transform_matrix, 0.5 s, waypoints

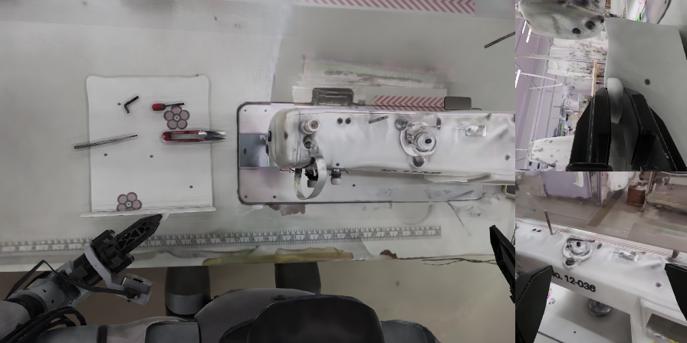R 170 -272 308, 87 40 -28, 41 -91 -3, 82. L 132 167 76, 63 -77 -7, -11 -1 -99, 9. Camera 207 118 752, 1 -15 -99, 5 -99 15
right matrix: 0.267 0.415 0.870 0.170 0.093 -0.910 0.405 -0.272 0.959 -0.028 -0.282 0.308; gripper: 0.082
left matrix: -0.765 -0.112 0.634 0.132 -0.638 -0.006 -0.770 0.167 0.090 -0.994 -0.066 0.076; gripper: 0.009

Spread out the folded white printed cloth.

right matrix: 0.268 0.415 0.870 0.170 0.093 -0.910 0.405 -0.272 0.959 -0.027 -0.282 0.308
left matrix: -0.768 0.016 0.640 0.117 -0.640 0.003 -0.768 0.167 -0.014 -1.000 0.008 0.071; gripper: 0.000
